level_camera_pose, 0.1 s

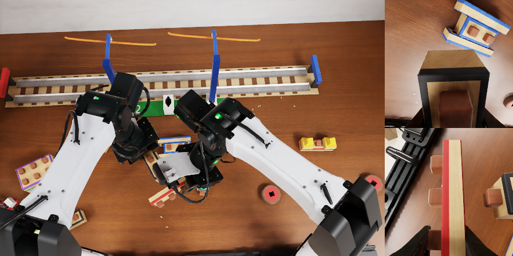R -21 717 150, -41 83 -38, -48 16 86, 26. L -111 747 238, 26 97 -3, 83 -21 52, 32. Camera 899, 0 93 37, 100 0 0
R495679287459583462452516586026 L472687310526597497583479552032

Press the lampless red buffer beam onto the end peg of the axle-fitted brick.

R494679289458582462452515586000 L472687310526597497583479552000
